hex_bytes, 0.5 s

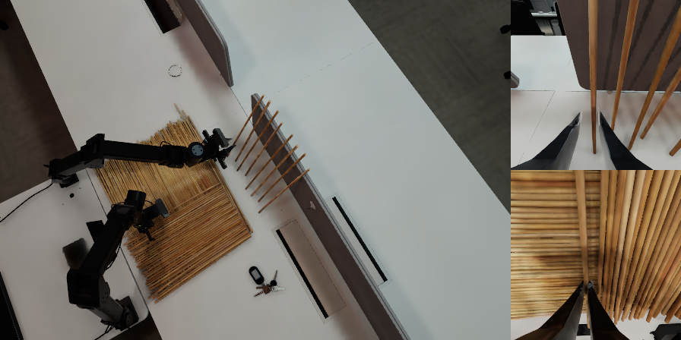R -435 1273 105, 0 100 -3, 51 -2 -86, 6. L -108 1197 404, 79 40 46, 50 0 -86, 27. Camera 1303, -1 97 24, 100 1 0

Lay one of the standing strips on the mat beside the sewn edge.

7FB7FD8197FF80781BCA07F98068328077E87FCFFF
